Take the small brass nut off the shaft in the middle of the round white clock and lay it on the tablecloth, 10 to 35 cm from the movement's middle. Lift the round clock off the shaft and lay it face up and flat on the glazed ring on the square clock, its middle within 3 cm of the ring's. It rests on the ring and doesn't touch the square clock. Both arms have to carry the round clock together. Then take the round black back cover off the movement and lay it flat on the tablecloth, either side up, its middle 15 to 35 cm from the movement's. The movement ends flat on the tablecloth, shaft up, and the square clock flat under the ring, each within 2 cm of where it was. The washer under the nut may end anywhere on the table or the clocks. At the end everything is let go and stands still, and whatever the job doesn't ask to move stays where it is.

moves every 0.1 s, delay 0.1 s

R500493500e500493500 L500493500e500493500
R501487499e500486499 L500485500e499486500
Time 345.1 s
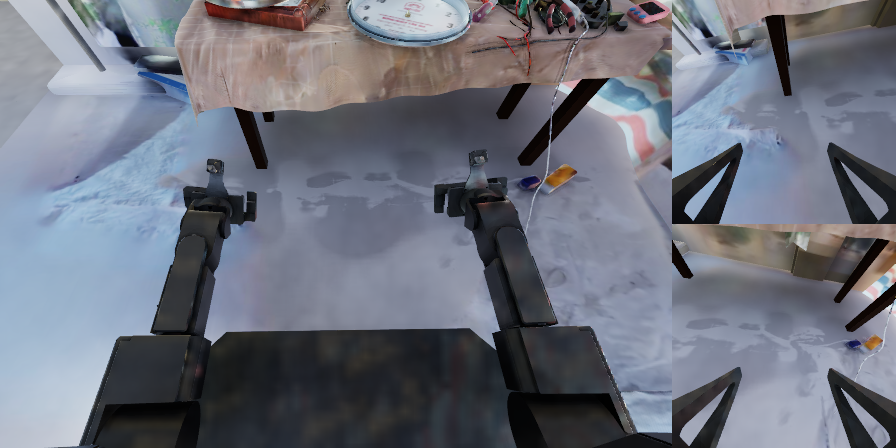C560 R573631352507554584599483503099e583607235 L435634348489554583599517503099e433607230

R502480499e500480500 L500478500e500480500
R501473500e500474500 L499472500e499474500
R501469500e500469500 L499468500e499469500
R501466500e500465500 L499464500e500465500
R501462500e500461500 L500460501e500461500
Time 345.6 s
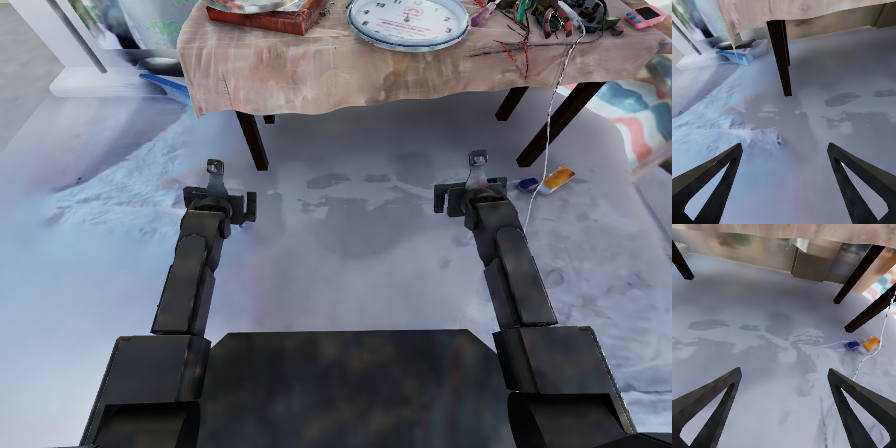C560 R573631352507555583599483503099e583608235 L435634347488555582599517503099e433608230

R501459500e500458499 L500456502e501458500
R501458501e500454499 L499456502e501454500
R502458501e499450499 L499456501e501450499
R502457501e498446499 L498456501e501446499
R502457502e497443499 L498456501e501442499
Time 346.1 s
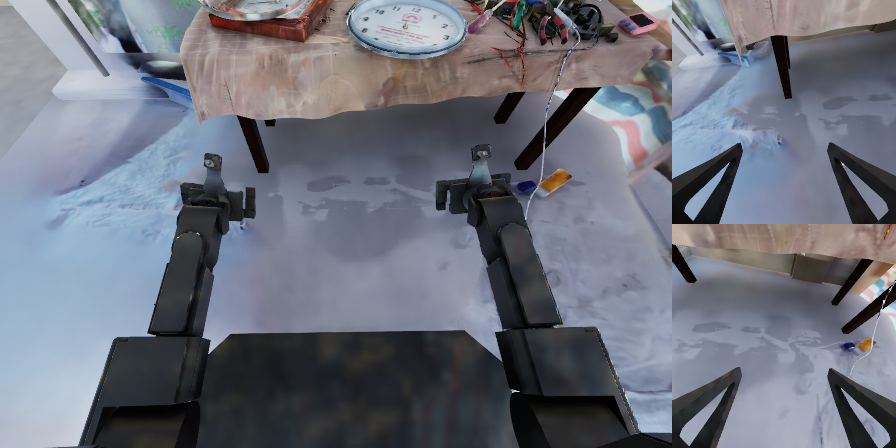C560 R573626351507555583599484503099e584607235 L436630347488556582599516503099e432608230

R502456502e496439499 L498456501e503438499
R502456503e494435499 L498456501e504435498
R501463503e493439498 L498462502e506438498
R501470503e491442498 L498469502e507442498
R501470501e491438497 L497468502e507438498
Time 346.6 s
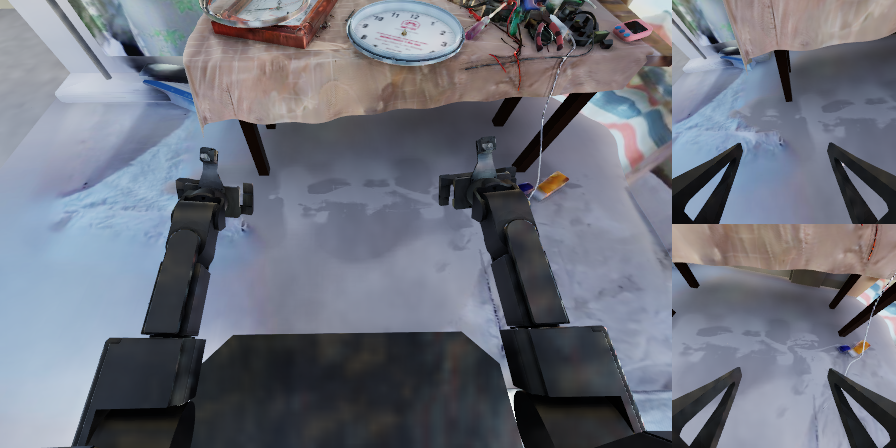C560 R573622352507554584599483503099e585607235 L436626347489555583599516503099e431607230

R502472500e491441497 L497471501e507441498
R501468501e491437497 L498467501e507437498
R502472500e491440497 L497470501e507440498
R501468501e491436497 L498466502e507436498
R502471501e491439497 L497469501e507439498
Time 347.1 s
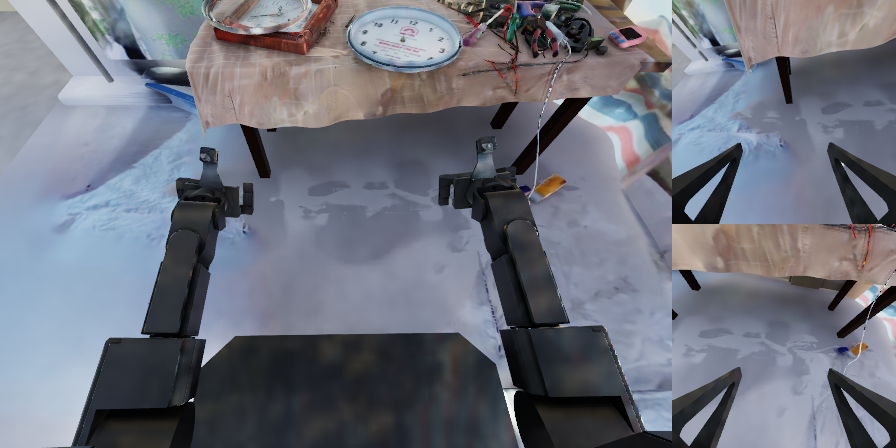C560 R573623352507554584599483503099e585607236 L436627347488555582599516503099e431607230

R502473501e491442497 L498472502e507442498
R502470501e491438497 L497468502e507438498
R502472500e491441497 L497471501e507441498
R502468501e491437497 L497467501e507437498
R502472500e491440497 L497470501e507440498
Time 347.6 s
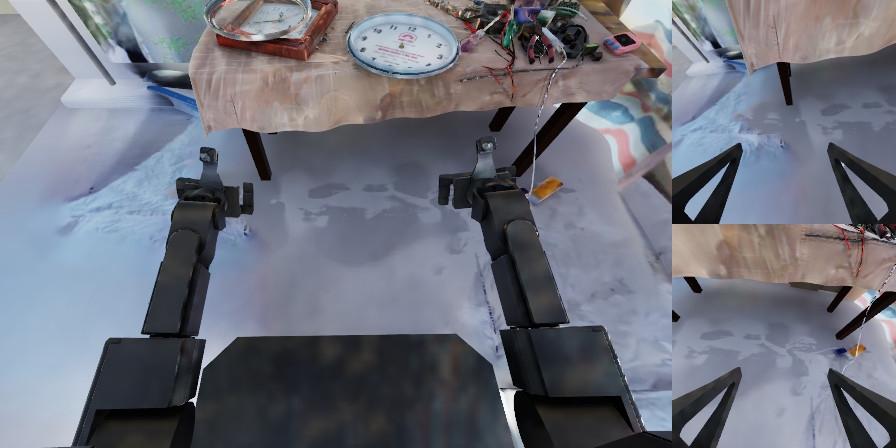C560 R573623352507554584599483503099e585607236 L436626347488555583599516503099e431607230

R502468501e491436497 L498466502e507436498
R502471501e491439497 L497469501e507439498
R502474501e491442497 L498471502e507442498
R502470501e491438497 L497468502e507438498
R502473500e491441497 L497471501e507441498
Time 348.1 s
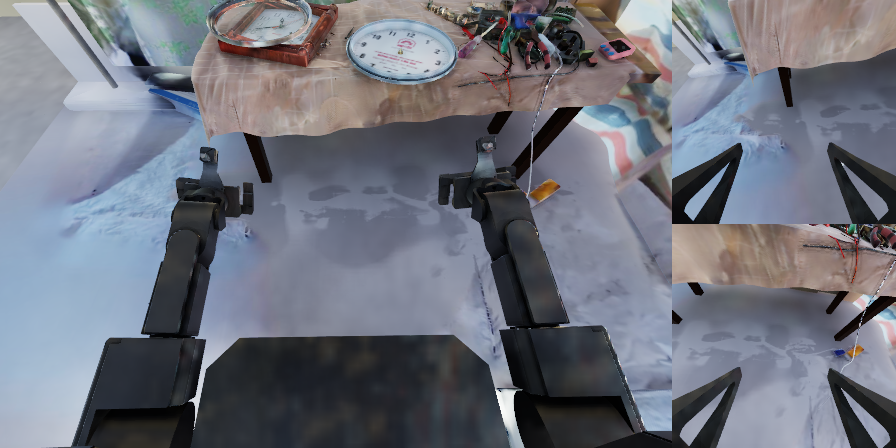C560 R573622352507554584599483503099e585607236 L436626347489555583599516503099e431607230

R502468500e491437497 L497467501e507437498
R502472500e491440497 L497470501e507440498
R502468501e491436497 L497466502e507436498
R502471501e491439497 L497469501e507439498
R502474501e491442497 L497472502e507442498
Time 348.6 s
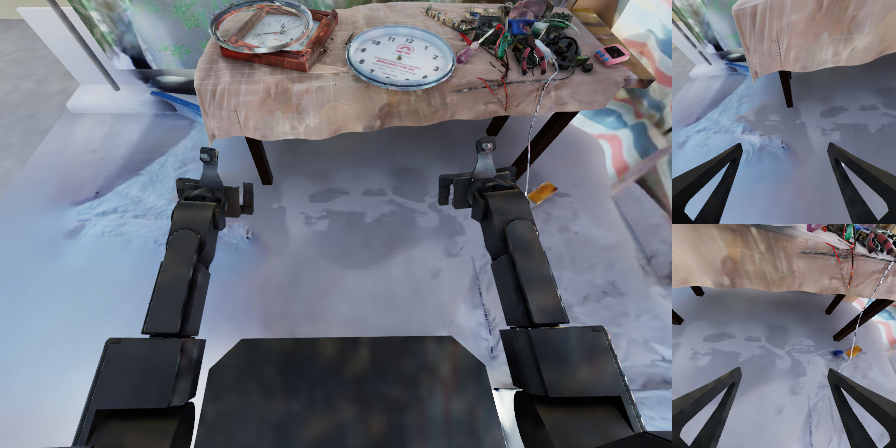C560 R573623352507554584599483503099e585607236 L436627347488555582599516503099e431607230

R502470501e491438497 L497468502e507438498
R502473500e491441497 L497471501e507441498
R502469500e491437497 L497466501e507437498
R502472500e491440497 L497470501e507440498
R502468501e491436497 L497466502e507436498
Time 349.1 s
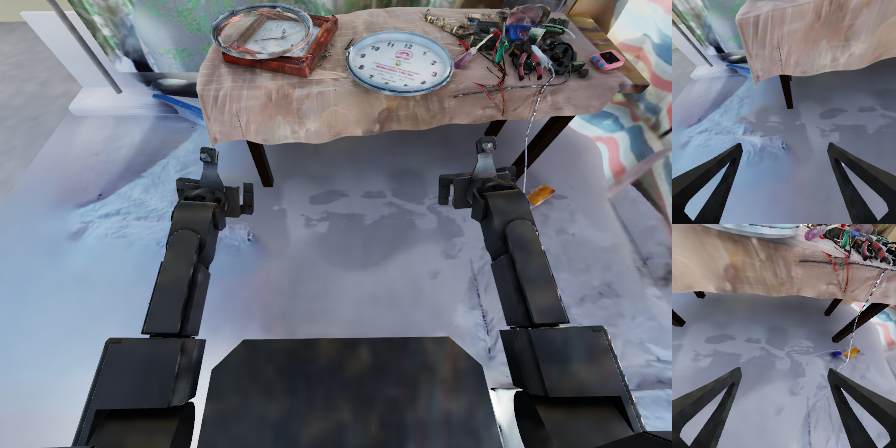C560 R573623352507554584599483503099e585607236 L436626347489555583599516503099e431607230

R502472500e491439497 L497469501e507439498
R502474501e491442497 L497471502e507442498
R502470501e491438497 L497468502e507438498
R502473500e491441497 L497471501e507441498
R502468501e491437497 L497467501e507437498
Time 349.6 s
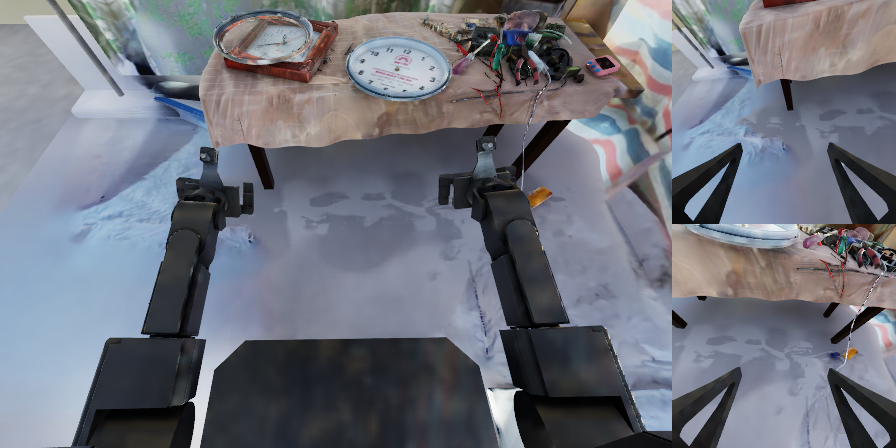C560 R573622352507554584599483503099e585607236 L436626347489555583599516503099e431607230

R502472500e491440497 L497470501e507440498
R502468501e491436497 L497466502e507436498
R502471501e491439497 L497469501e507439498
R502474501e491442497 L497472502e507442498
R502470501e491438497 L497468502e507438498
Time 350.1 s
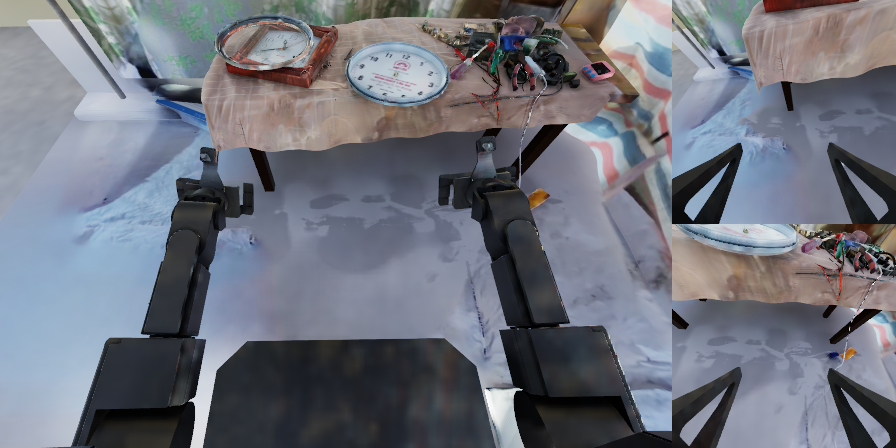C560 R573622352507554584599483503099e585607236 L436626347489555583599516503099e431607230

R502473500e491441497 L497471501e507441498
R502469501e491437497 L497466501e507437498
R502472500e491440497 L497470501e507440498
R502468501e491436497 L497466502e508436498
R502472500e491439497 L497469501e507439498
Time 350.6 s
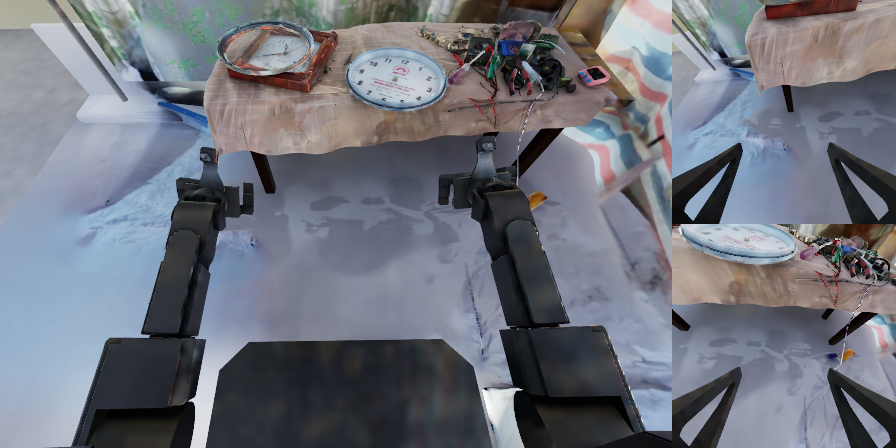C560 R573623352507554584599483503099e585607236 L436627347489555583599516503099e431607230

R502474501e491442497 L497472502e507442498
R502470501e491438497 L497468502e507438498
R502473500e491441497 L497471501e507441498
R502469501e491437497 L497466501e507437498
R502472500e491440497 L497469501e507440498
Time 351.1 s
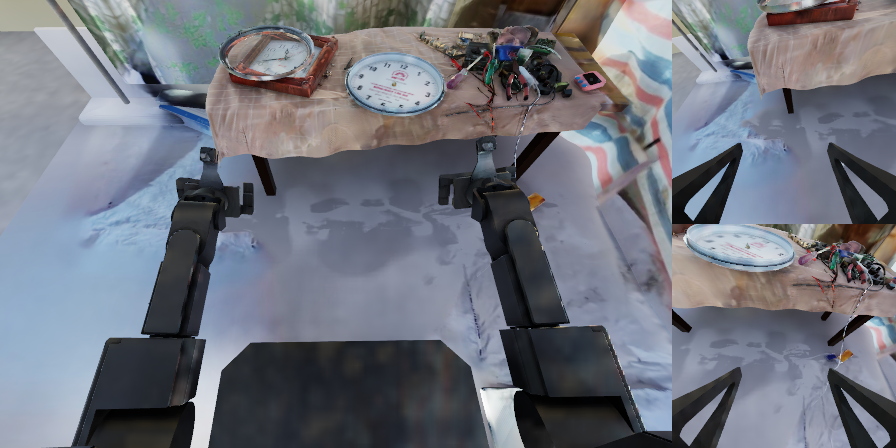C560 R573622352507554584599483503099e585607236 L436626347489555583599516503099e431607230

R502468501e491436497 L497466502e508436498
R502471500e491439497 L497469501e507439498
R502474501e491442497 L497471502e507442498
R502470501e491438497 L497468502e507438498
R502473500e491441497 L497471501e507441498
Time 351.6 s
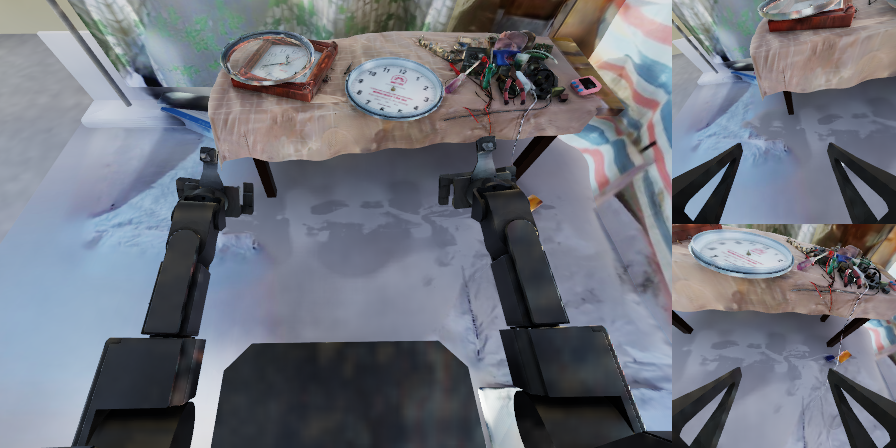C560 R573622352507554584599483503099e585607236 L436626347489555583599516503099e431607230

R502469501e491437497 L497466501e507437498
R502472500e491440497 L497470501e507440498
R502468501e491436497 L497466502e508436498
R502471500e491439497 L497469501e507439498
R502474501e491442497 L497471502e507442498
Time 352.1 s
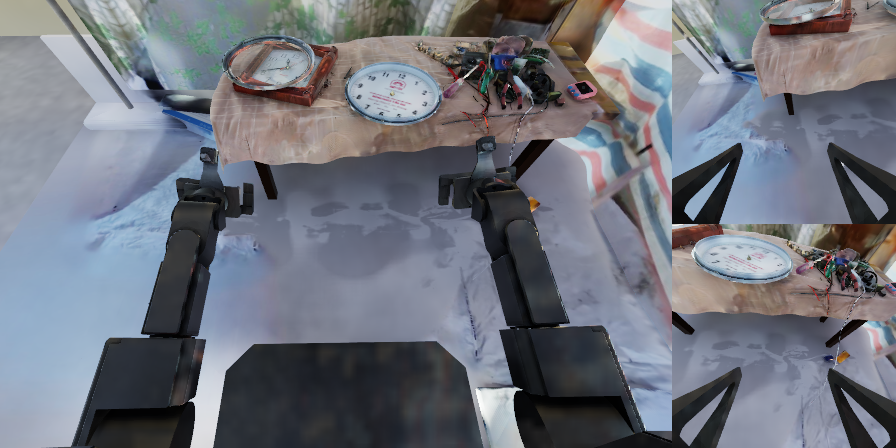C560 R573623352507554584599483503099e585607236 L436627347489555582599516503099e431607230

R502470501e491438497 L497468502e507438498
R502473500e491441497 L497471501e507441498
R502468501e491437497 L497466501e507437498
R502472500e491440497 L497470501e507440498
R502468501e491436497 L497466502e508436498
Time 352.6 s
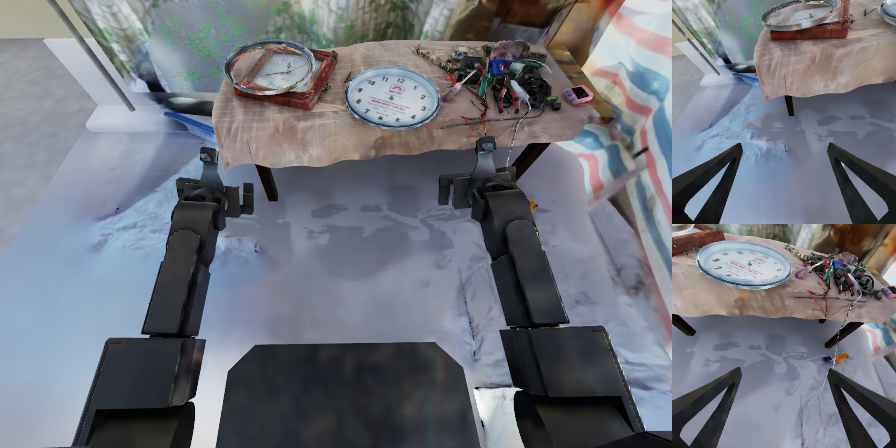C560 R573623352507554584599483503099e585607236 L436626347489555583599516503099e431607230

R502471501e491439497 L497469501e507439498
R502474501e491442497 L497471502e507442498
R502470501e491438497 L497468502e507438498
R502473500e491441497 L497471501e507441498
R502469501e491437497 L497466501e507437498
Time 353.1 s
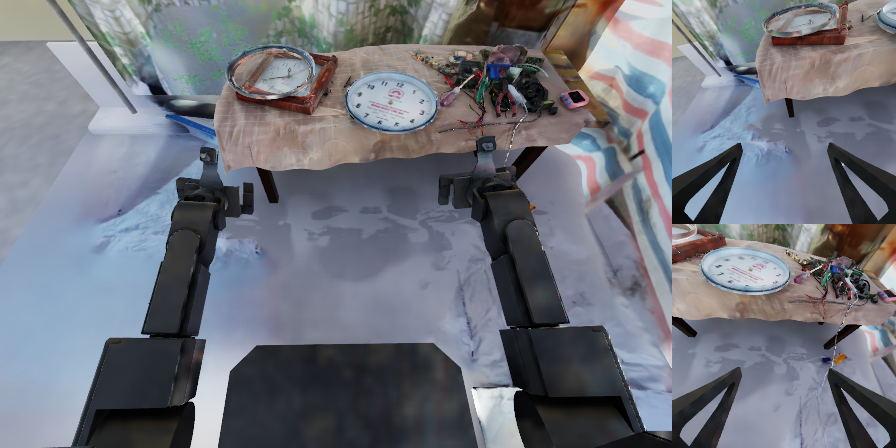C560 R573622352507554584599483503099e585607236 L436626347489555583599516503099e431607230

R502472500e491440497 L497470501e507440498
R502468501e491436497 L497466502e508436498
R502471500e491439497 L497469501e507439498
R502474501e491442497 L497472502e507442498
R502470501e491438497 L497468502e507438498
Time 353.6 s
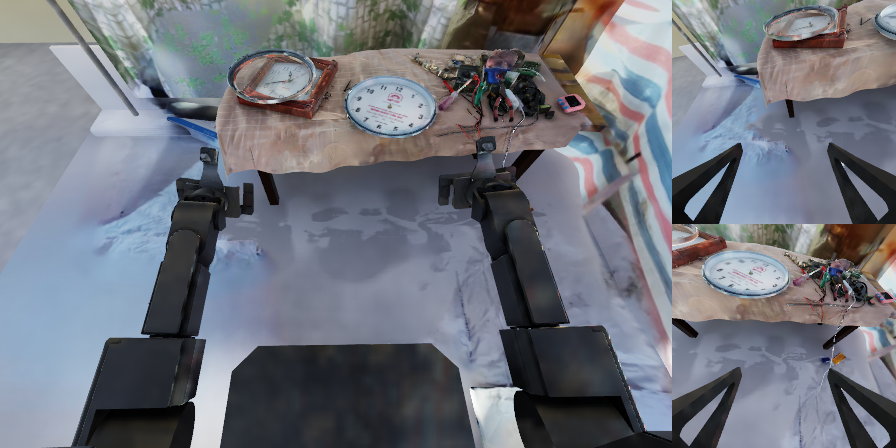C560 R573622352507554584599483503099e585607236 L436626347489555583599516503099e431607230

R502473500e491441497 L497471501e507441498
R502469501e491437497 L497467501e507437498
R502472500e491440497 L497470501e508440498
R502468501e491436497 L497466502e507436498
R502471500e491439497 L497469501e507439498
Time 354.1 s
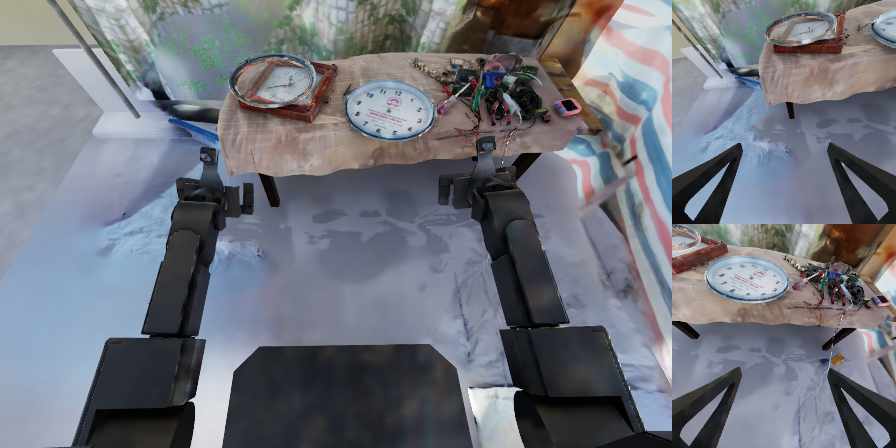C560 R573623352507554584599483503099e585607236 L436627347489555583599516503099e431607230

R502474501e491442497 L497472502e508442498
R502470501e491438497 L497468502e508438498
R502473500e491441497 L497471501e507441498
R502469501e491437497 L497467501e507437498
R502472500e491440497 L497469501e507440498
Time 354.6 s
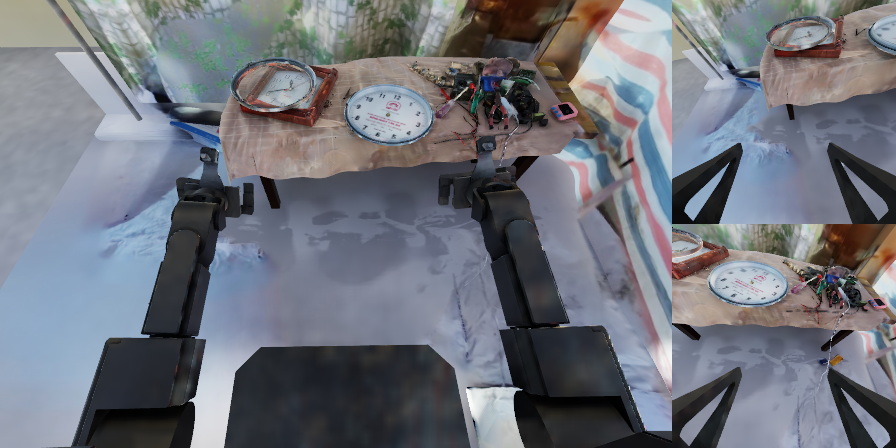C560 R573622352507554584599483503099e585607236 L436626347489555583599516503099e431607230

R502467501e491436497 L497466501e507436498
R502471500e491439497 L497469501e507439498
R502474501e491442497 L497471502e508442498
R502470501e491438497 L497468502e507438498
R502473500e491441497 L497471501e507441498
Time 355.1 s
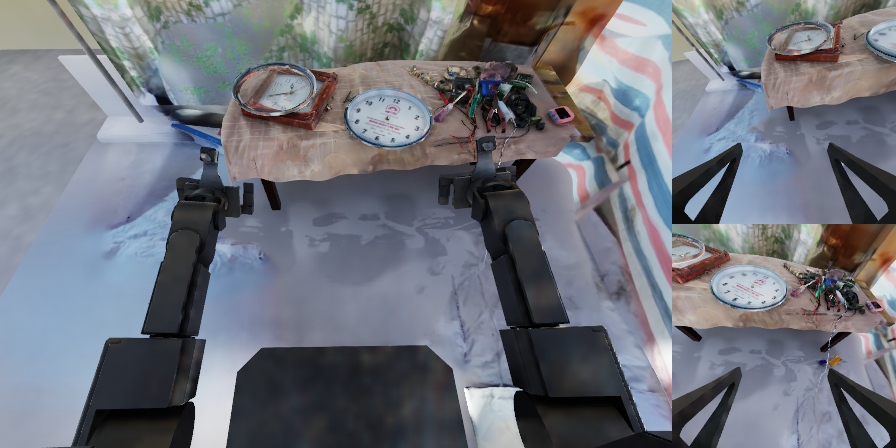C560 R573622352507554584599483503099e585607236 L436626347489555583599516503099e431607230

R502473501e491442497 L497471501e507441498
R502476500e491445497 L497474501e507444498
R502479500e491448497 L497477501e507447498
R502482500e491451497 L497481500e507450498
R502484499e492453497 L497482500e507453498
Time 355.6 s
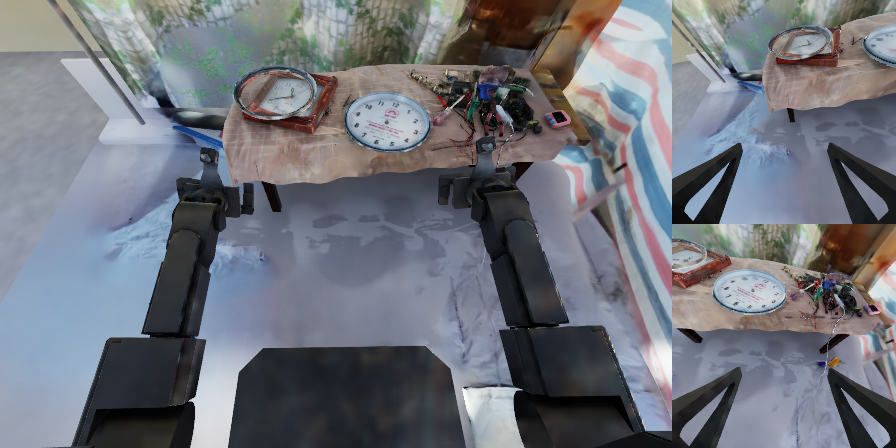C560 R573623352506553584599483503099e585607236 L436627348489554583599516503099e431607230

R502484499e493456497 L498482500e507456498
R502483499e493459498 L498482500e506459498
R501483499e493462498 L499482499e506461499
R501484499e493465498 L500482499e506464499
R500485498e493468498 L500482500e506467499
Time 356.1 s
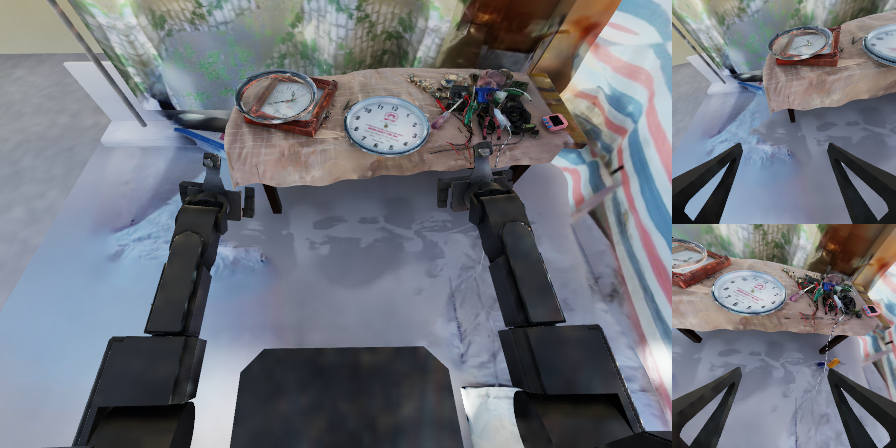C560 R573626353506553585598483503099e584607235 L435630348489554584598517502099e431608230

R501485498e494471498 L501483500e506470499
R500484498e495473498 L500483499e505473499
R501485498e496476498 L500483499e504476499
R501485497e497479498 L500482500e503478500
R501486498e498481498 L501483500e502481500
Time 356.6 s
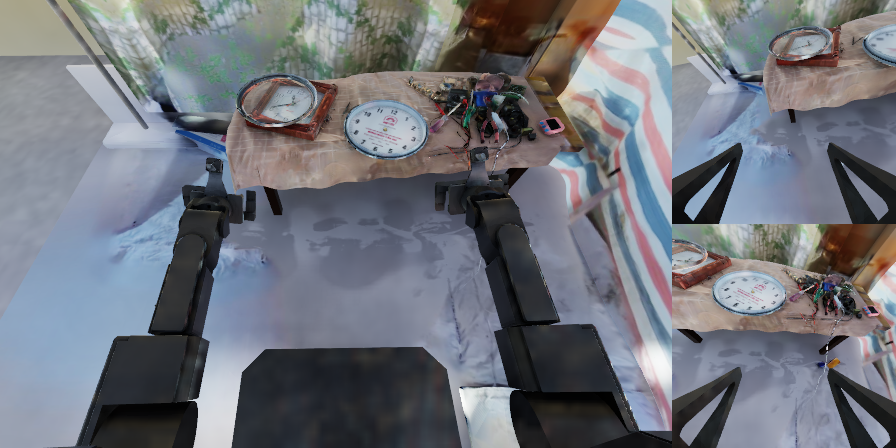C560 R573629353506553584598483503099e584607235 L435634348489554583598517502099e432608230

R501488498e498484498 L501485500e502484500
R501491498e498487498 L501488499e502487499
R500493498e498490498 L501491500e502490499
R500496498 L501494500
R500499498 L502496500
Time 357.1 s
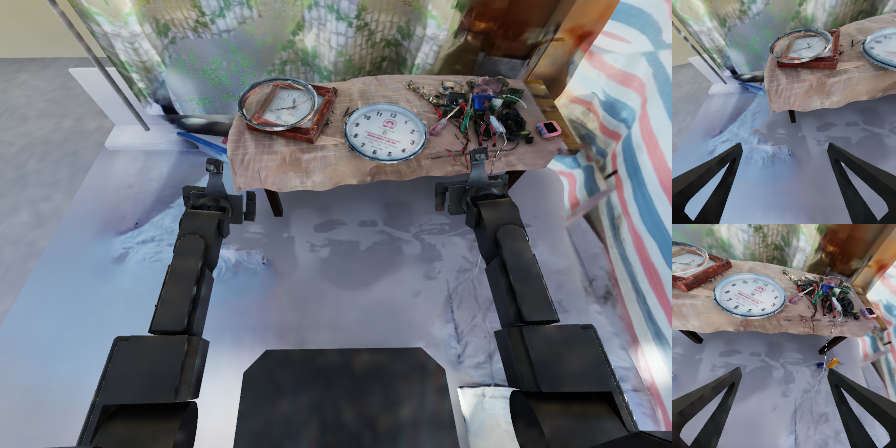C560 R573630353507553584598483503099e583608236 L435634348489554583598517502099e432608231

L502498500
L502497500
R500500498 L502497500
L501497501
L502497501
L502497501
L501498500
L502498500
L502498500
L502497501
L501497501
L502497500 B505500500
L502498500 B510501500
L502497500 B515501500
L502497501 B519502500
L502497501 B521502500
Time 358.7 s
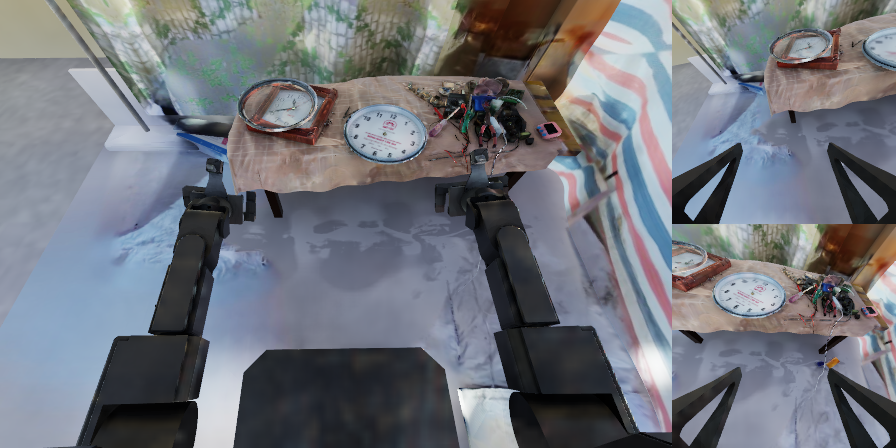C560 R573630352507554584599483503099e583608235 L435634348489555583598517502099e432608230

L502497501 B521502500
L502498500 B521502500
L501498500 B521502500
L502498500 B520503500
L501498500 B520503500
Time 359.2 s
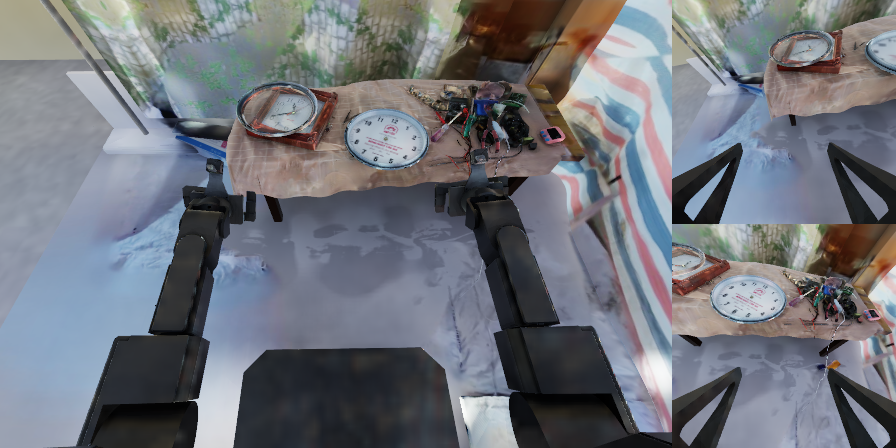C560 R573630352507554584599483503099e583608235 L435634348489555583599517502099e432608230

L501497500 B520503500
L501497501 B520503500
L501497501 B521502500
L501497501 B521502500
L501498500 B521502500
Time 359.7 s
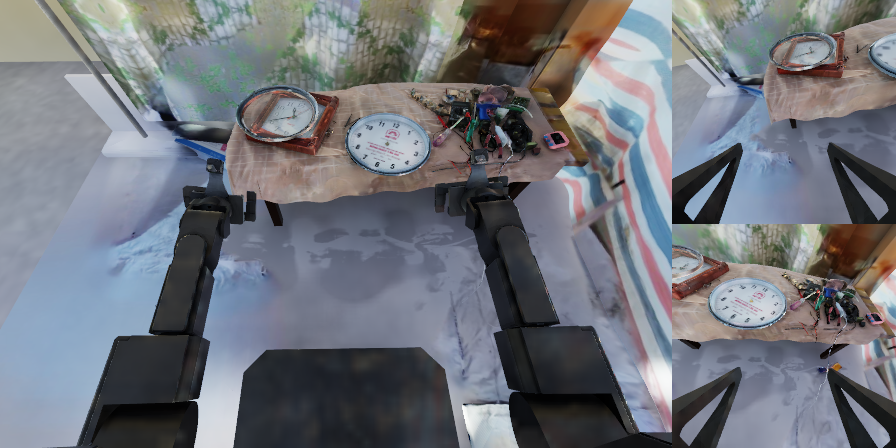C560 R573630352507554584599483503099e583608235 L435634348489555583599517502099e432608230

L501498500 B521502500
L501498500 B521503500
L501497501 B520503500
L501497501 B520503500
L500497500 B520502500
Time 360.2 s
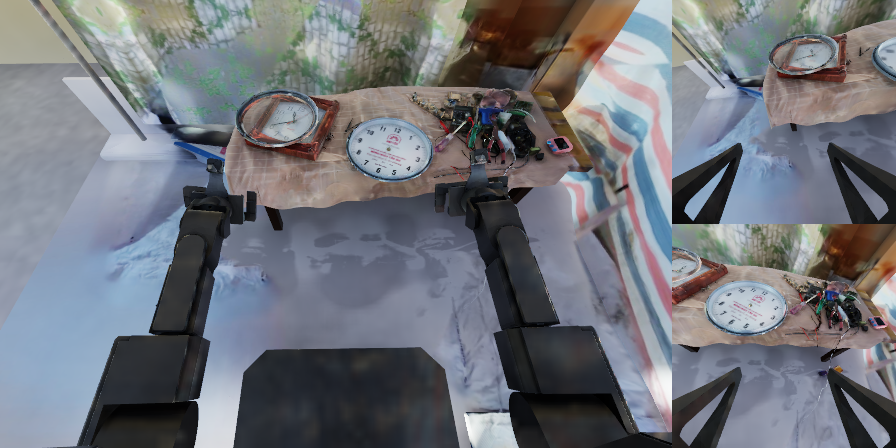C560 R573630352507554584599483503099e583608235 L436634348489555583599517502099e432608230

L500498500 B520502500
L500497500 B521502500
L500497500 B521502500
L500497501 B521503500
L500497501 B521503500
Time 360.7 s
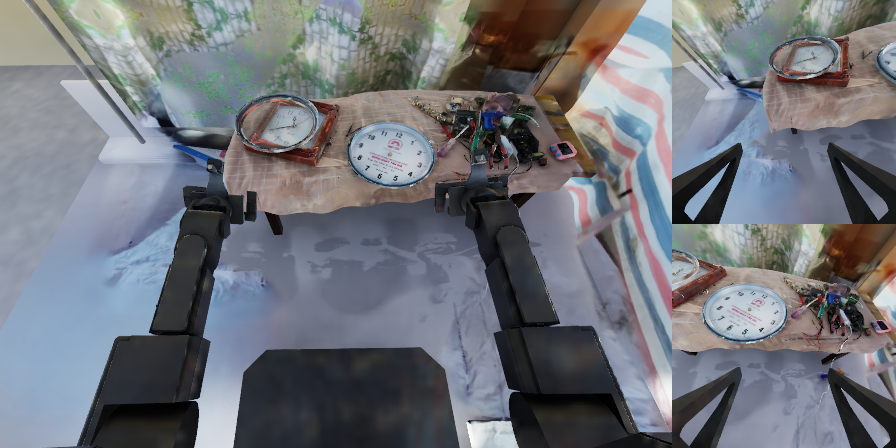C560 R573630352507554584599483503099e583608235 L436634348489555583599517502099e432608230

L500497500 B520503500
L500498500 B520503500
L500497501 B520502500
L500497501 B520502500
L500498500 B521502500
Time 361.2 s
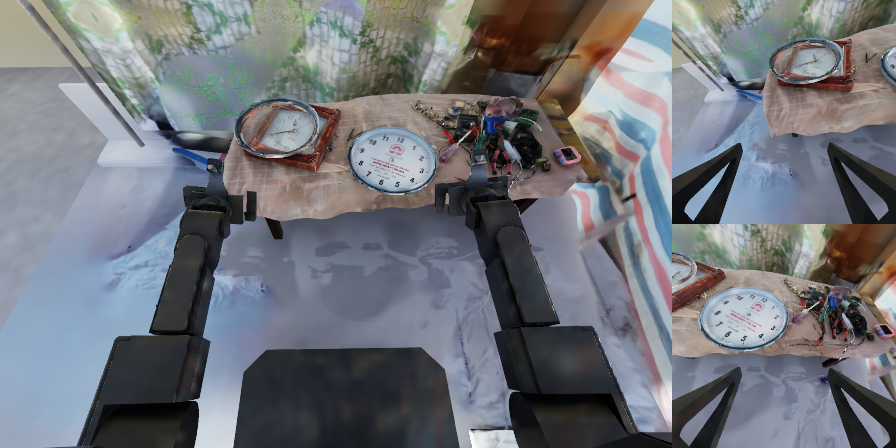C560 R573630352507554584599483503099e583608235 L436634348489555583599517502099e432608230

L500498500 B521502500
L500498500 B521503500
L500497500 B521503500
L500497500 B520503500
L500497501 B520502500
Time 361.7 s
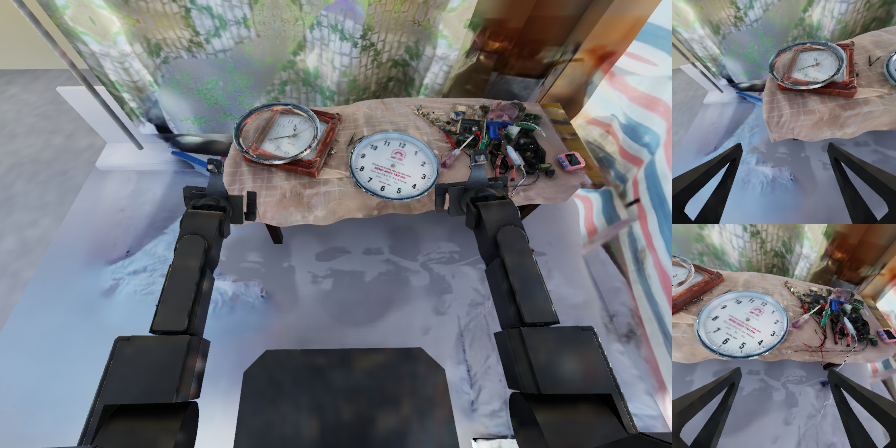C560 R573630352507554584599483503099e583608235 L436634348489555583599517502099e432608230

L500497501 B520502500
L500498500 B520502500
B521502500
L500498500 B521503501
L500497501 B521503500
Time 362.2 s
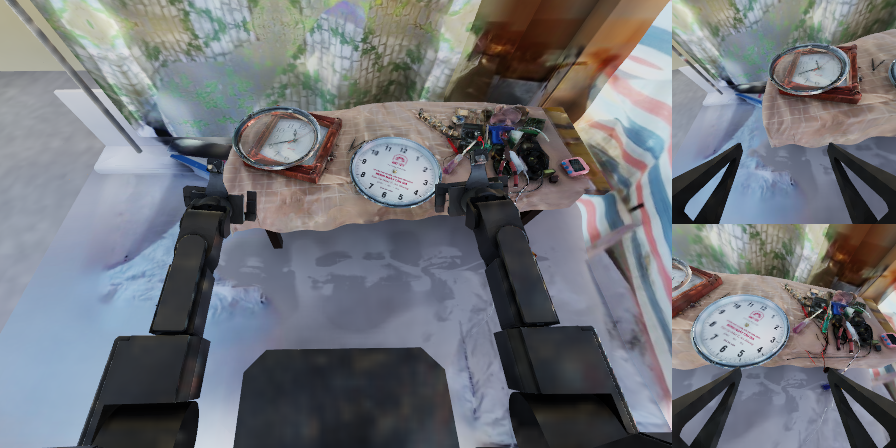C560 R573630352507554584599483503099e583608235 L436634348489555583599517502099e432608230

L500498501 B521503500
L500498500 B520503500
B520502500
L500498500 B520502500
L500498500 B520502500
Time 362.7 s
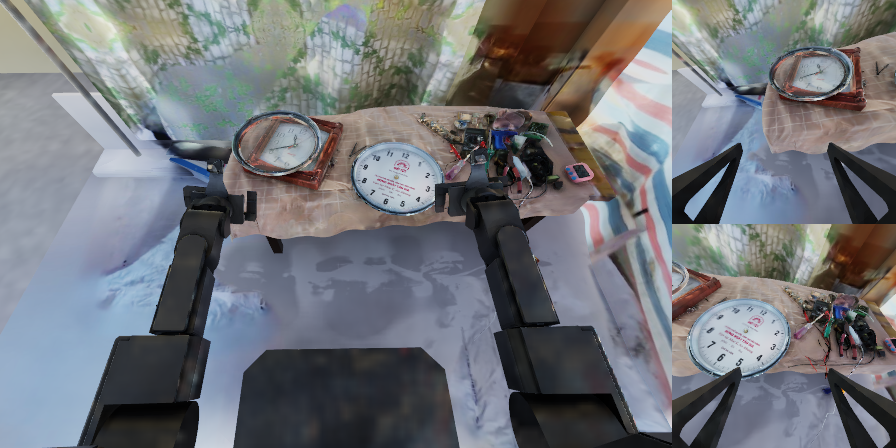C560 R573630352507554584599483503099e583608235 L436634348489555583599517502099e432608230

L500498500 B521502500
L499498500 B521503500
B521503500
B521503500
B521502500
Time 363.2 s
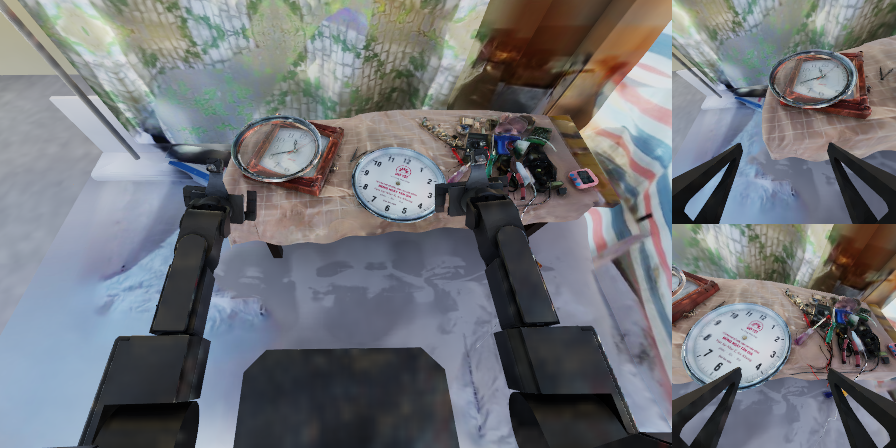C560 R573630352507554584599483503099e583608235 L436634348489554583599517502099e432608230

B520502500
B520502500
B520502500
B520503500
B521503500
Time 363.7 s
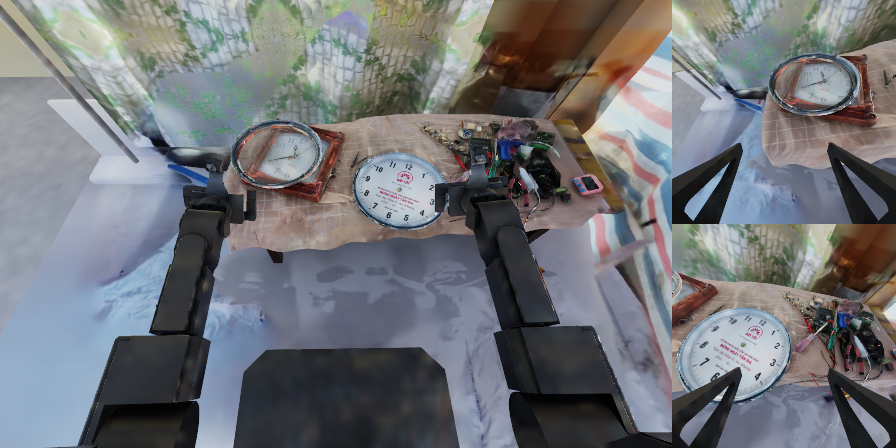C560 R573630352507554584599483503099e583608235 L436633348489554583599517502099e432608230

B521503500
B521503500
B521502500
B520502500
B520502500
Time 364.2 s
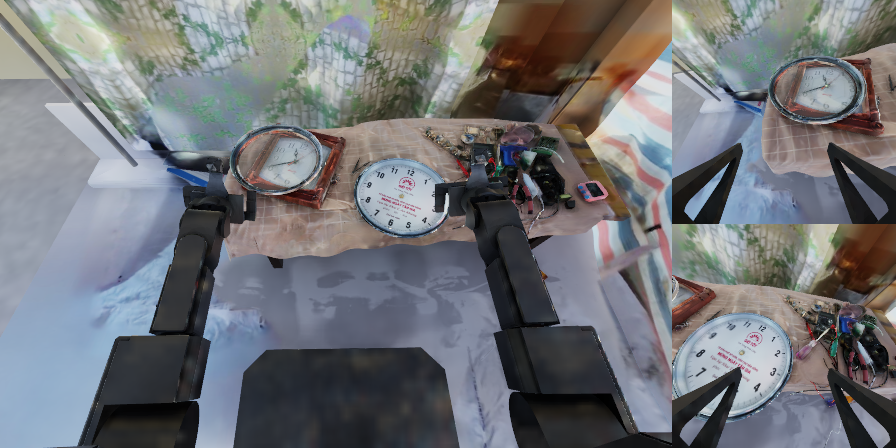C560 R573630352507554584599483503099e583608235 L436633348489554583599517502099e432608230

B520502500
B520503500
B521503500
B521503500
B521502500
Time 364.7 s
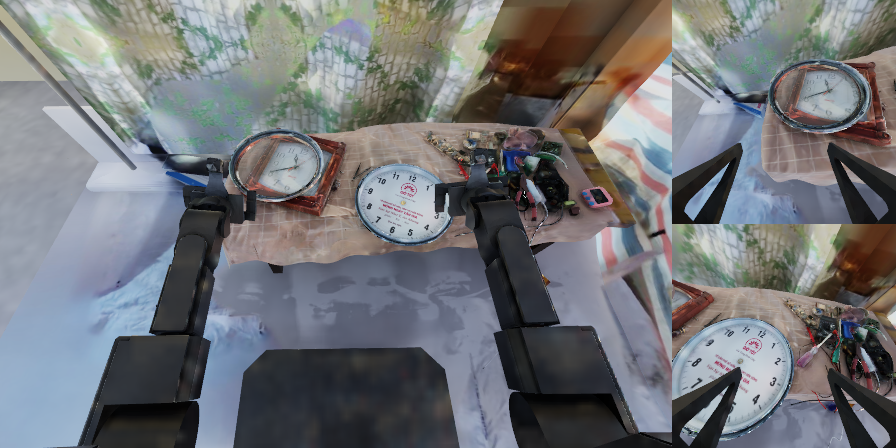C560 R573630352507554584599483503099e583608235 L436633348489554583599517502099e432608230

B521502500
B521502500
B520502500
B520503500
B520503500
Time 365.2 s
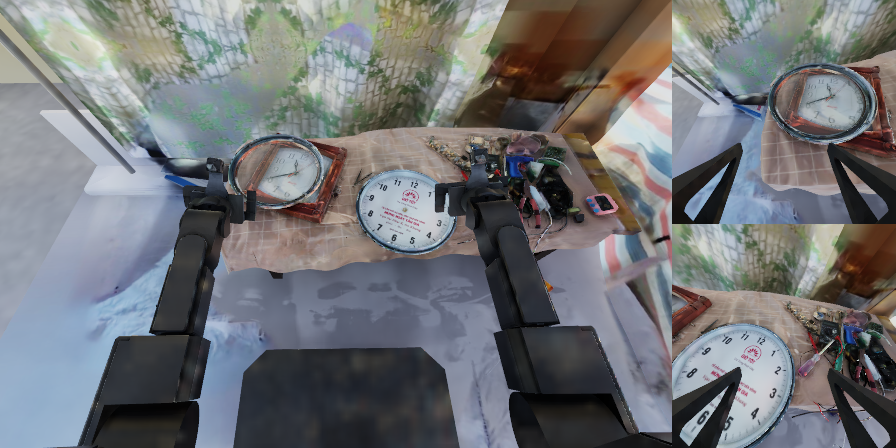C560 R573630352507554584599483503099e583608235 L436633348489554583599517502099e432608230

B520503500
B521503500
B521502500
B521502500
B521502500
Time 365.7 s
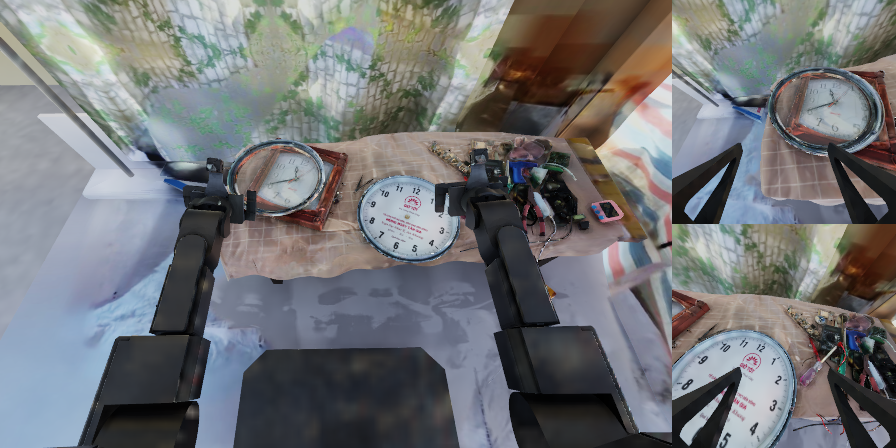C560 R573630352507554584599483503099e583608235 L436633348489554583599517502099e432608230

B520502500
B520503500
B520503500
B520503500
B521502500
